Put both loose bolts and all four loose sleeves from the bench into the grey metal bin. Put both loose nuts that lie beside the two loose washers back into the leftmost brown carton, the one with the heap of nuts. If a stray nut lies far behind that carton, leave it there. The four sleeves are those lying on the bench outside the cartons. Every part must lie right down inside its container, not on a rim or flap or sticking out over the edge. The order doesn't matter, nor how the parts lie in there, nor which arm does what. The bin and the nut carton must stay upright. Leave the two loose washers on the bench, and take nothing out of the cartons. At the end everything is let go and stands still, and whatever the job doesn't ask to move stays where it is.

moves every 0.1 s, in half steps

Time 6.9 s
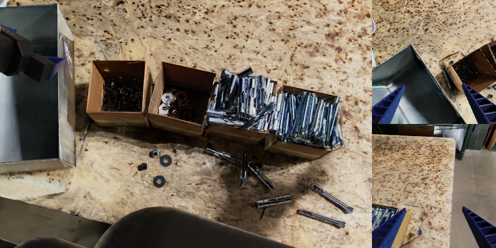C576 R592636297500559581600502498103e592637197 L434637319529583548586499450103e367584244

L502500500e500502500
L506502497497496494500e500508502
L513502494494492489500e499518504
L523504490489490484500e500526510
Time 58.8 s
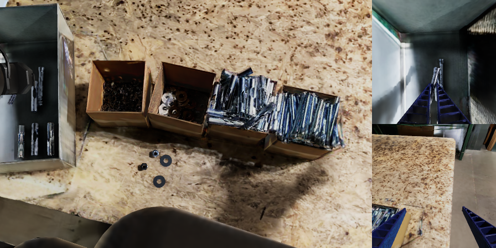C576 R592636297500559581600502498103e592637197 L411671317495590544600501508012e374567253

L499550504
L502532498
L504514501
L506504501
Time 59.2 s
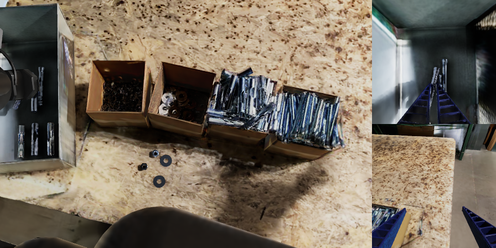C576 R592636297500559581600502498103e592637197 L410677316495590544600501508012e374571256

L507498503
L509498503
L509498503
L509498503
L507498503
L507498503
L506498501
L504498501
L504500501
L506500501
L504498501
L504498501
L504500501
L504498501
L504498501
L504498501
L504498501
L504498501
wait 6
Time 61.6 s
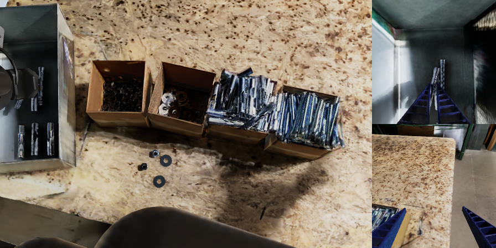C576 R592636297500559581600502498103e592637197 L411677317496590544600501508012e374571256

L500500500500500500519
L500500500500500500519
L502480498500502500514
L503460495498504500500
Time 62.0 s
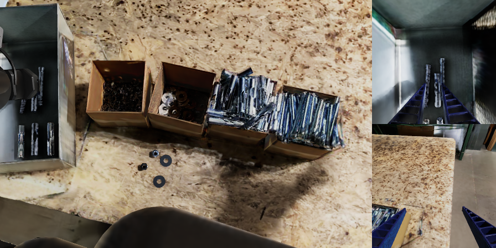C576 R592636297500559581600502498103e592637197 L412674316496590543600501507029e374569254

L519432491493516505500
L529416481487526508500
L543418478486534511500
L546428474486538513500
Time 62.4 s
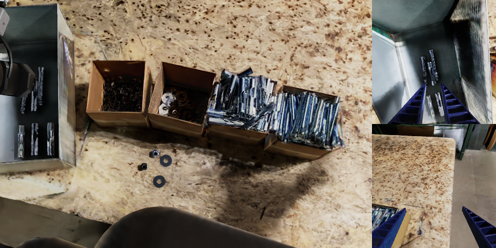C576 R592636297500559581600502498103e592637197 L416661311497594535599507489029e375564251

L572436459480556512500
L590440445476570514500
L604462443478574514500
L613484439480578512500
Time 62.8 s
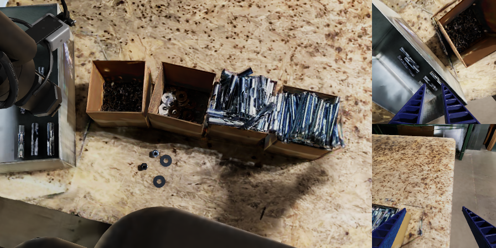C576 R592636297500559581600502498103e592637197 L437650298499599516577511437029e380574266

L618510432479582510500
L618524432481582509500
L611544429485578507500
L608556432486576502500
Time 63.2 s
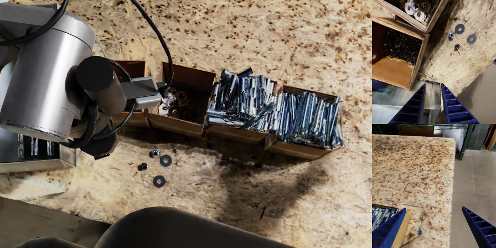C576 R592636297500559581600502498103e592637197 L461657283500600504527503404029e400590288

L588572436490566502500
L571580445494552501500e591538533
L540564462494532501500e554514517
L514546487498512502500
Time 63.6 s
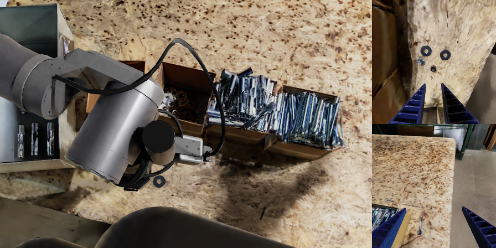C576 R592636297500559581600502498103e592637197 L474671274501600500495500400029e415598295

L504524499
L497508496
hold
hold
L496520501500496502500
